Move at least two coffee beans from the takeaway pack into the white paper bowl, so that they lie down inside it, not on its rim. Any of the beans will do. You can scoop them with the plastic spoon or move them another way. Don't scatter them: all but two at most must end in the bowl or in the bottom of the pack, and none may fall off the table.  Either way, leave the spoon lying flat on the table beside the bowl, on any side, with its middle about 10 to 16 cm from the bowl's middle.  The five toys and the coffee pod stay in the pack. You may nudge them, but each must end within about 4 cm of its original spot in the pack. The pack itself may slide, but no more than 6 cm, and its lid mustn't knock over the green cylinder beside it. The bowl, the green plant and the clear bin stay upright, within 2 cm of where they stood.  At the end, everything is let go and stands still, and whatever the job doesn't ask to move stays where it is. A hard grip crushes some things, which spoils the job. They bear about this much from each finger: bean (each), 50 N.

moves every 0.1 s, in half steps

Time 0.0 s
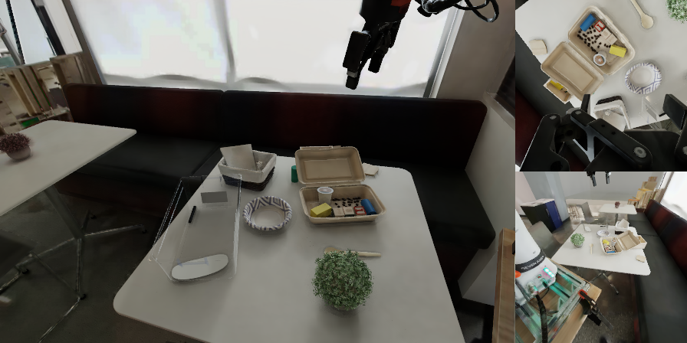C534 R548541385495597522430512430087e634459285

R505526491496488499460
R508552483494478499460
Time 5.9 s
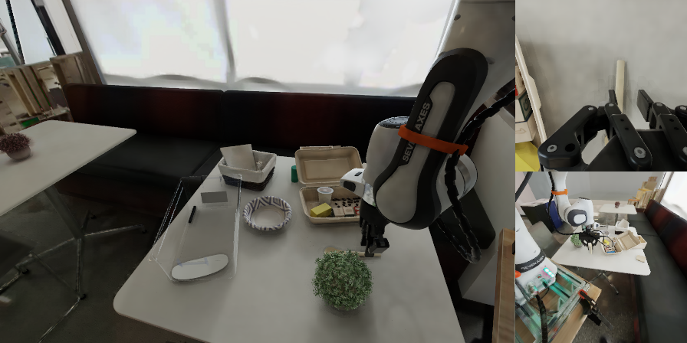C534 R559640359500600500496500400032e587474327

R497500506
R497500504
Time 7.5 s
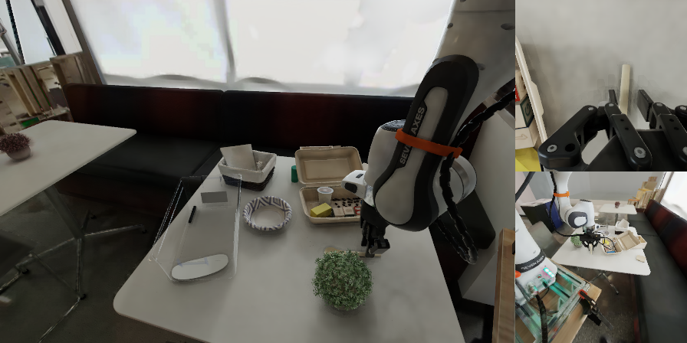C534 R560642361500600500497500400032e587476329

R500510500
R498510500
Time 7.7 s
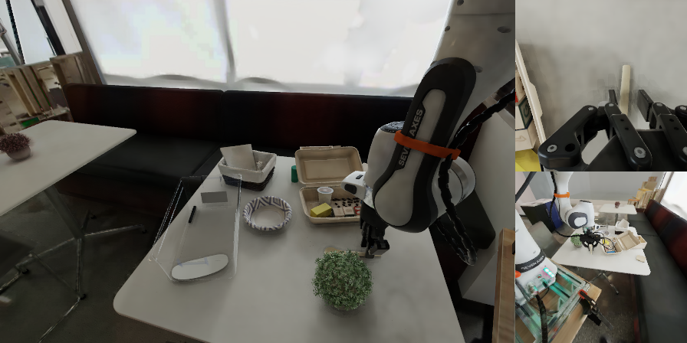C534 R560643361500600500497500400032e586476330

R500510500
R500510502
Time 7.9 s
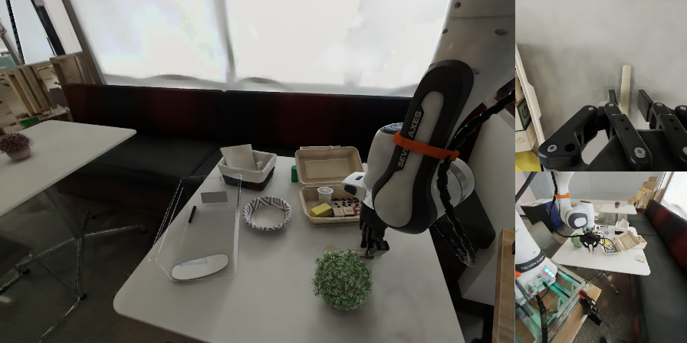C534 R560643361500600500497500400032e586477330

R500510502
R500510502
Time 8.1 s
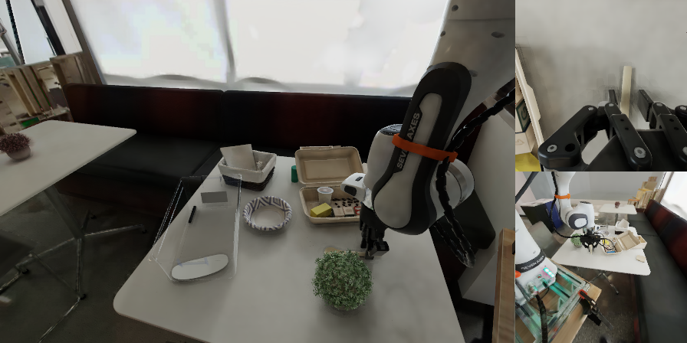C534 R560644361500600500497500400032e586478331

R500510500
R498510500
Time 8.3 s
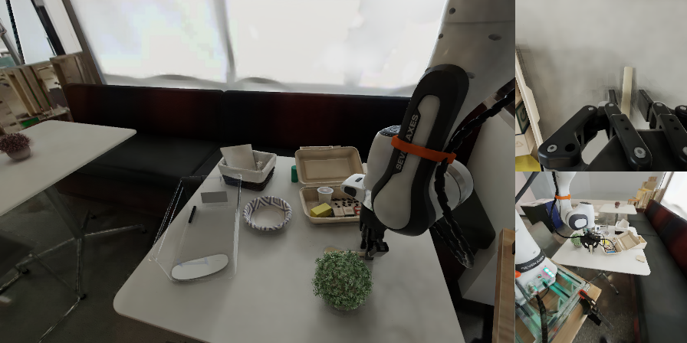C534 R560645361500600500496500400032e585478332

R498510500
R498510500
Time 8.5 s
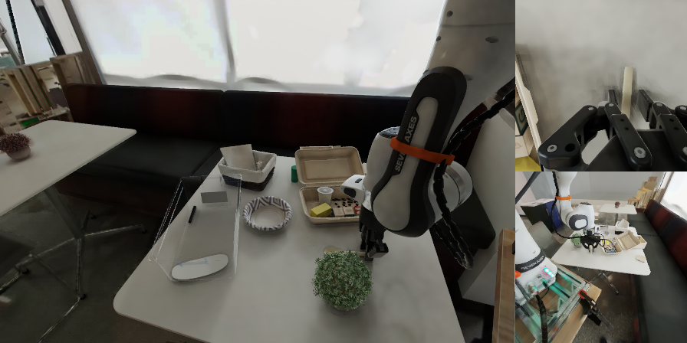C534 R560646361500600500497500400032e585479332

R500510500
R500510500
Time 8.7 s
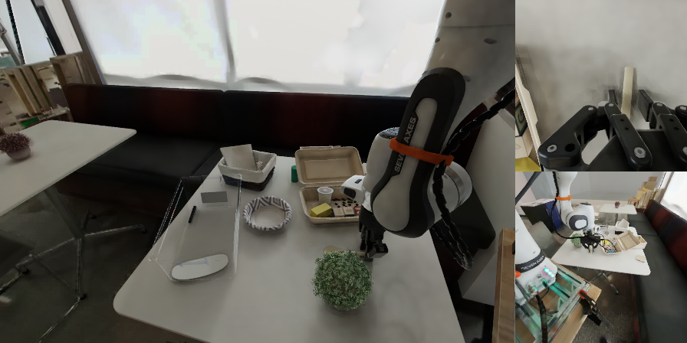C534 R560646361500600500497500400032e585479332

R500500500
hold
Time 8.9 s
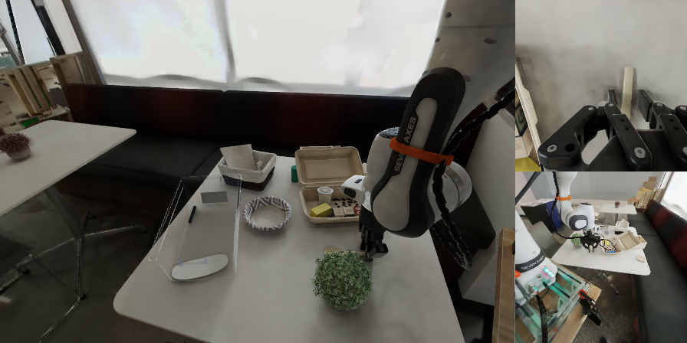C534 R560646361500600500496500400032e585479332

hold
hold
R500500500500500500468
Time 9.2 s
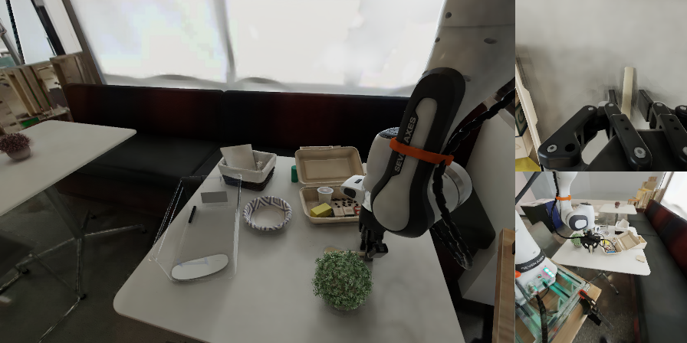C534 R560646361500600500497500400030e585479332

R500498500500500500468
R500500500500500500472
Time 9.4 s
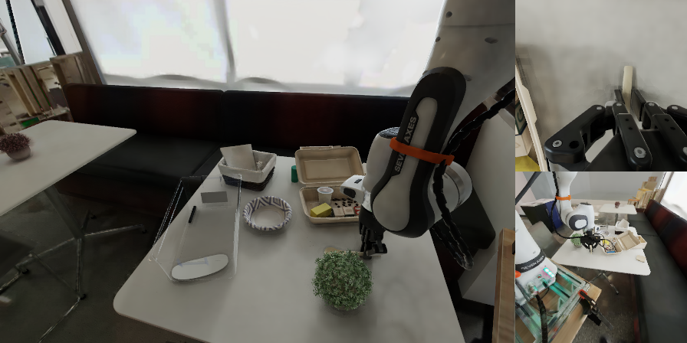C534 R560646361499600500497500400014e585479332

R504494499500500500482
R504494499500500500490
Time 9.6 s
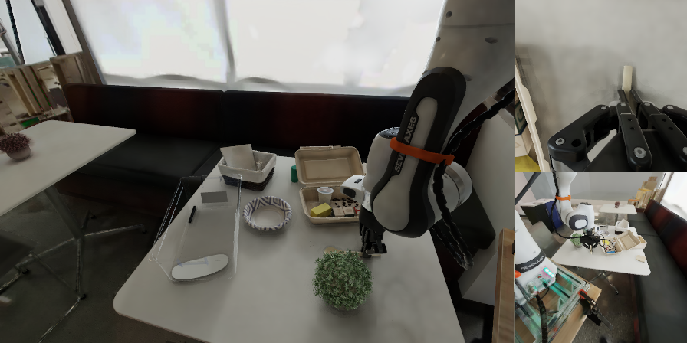C534 R560645361499600500497500400010e585479332

R504494499500500500490
R502474500500500500490
R502456500
R480426503
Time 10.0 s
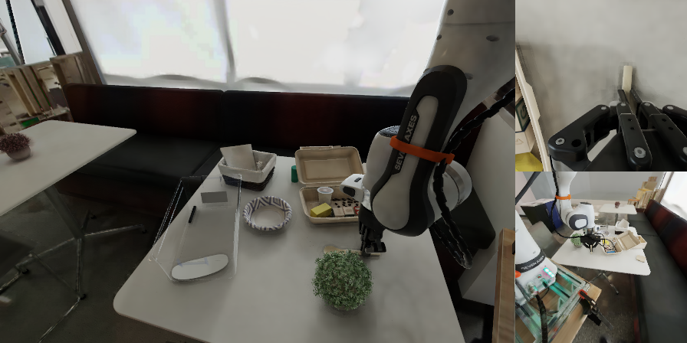C534 R559644362499600501497501400010e586478331

R460400501500496498490
R434406501498494498490
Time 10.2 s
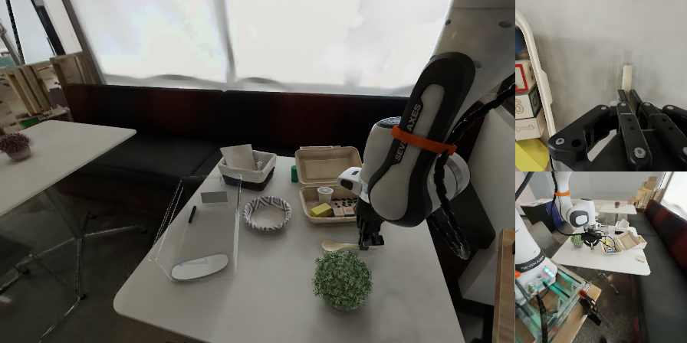C534 R557639363499600501498501400010e587475327

R413424498
R409448496498498498490
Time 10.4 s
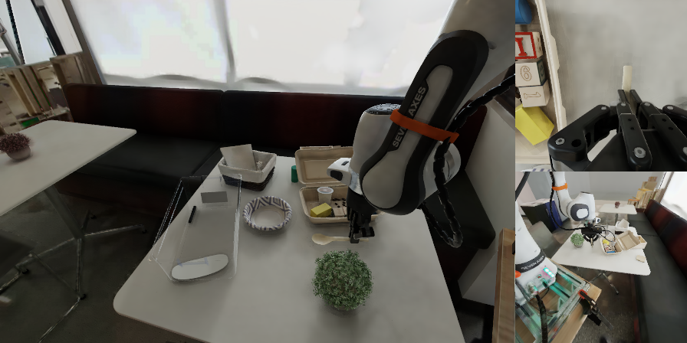C534 R549633364498600501501501400010e588472323

R411472500497498496490
R412488506497498494490
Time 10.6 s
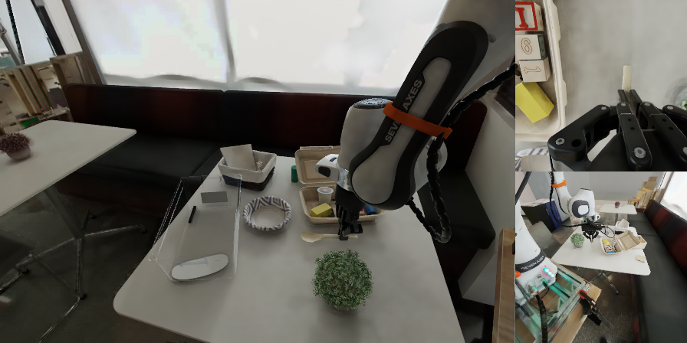C534 R542631364497600501503501400010e588471321

R413494510497498494490
R409504514497498494490
